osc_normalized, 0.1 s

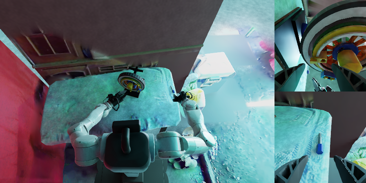R 515 -424 52, 81 17 -57, 20 -98 0, 51. L 530 20 94, 62 -78 2, 1 3 100, 51. Camera -169 -33 1320, 50 -3 -86, -5 -100 0

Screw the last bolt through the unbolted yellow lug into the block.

[0.000, 0.000, 0.000, 0.000, 0.000, 0.000, -0.23, -0.006, 0.006, -0.001, 0.000, 0.000, 0.000, -0.26]
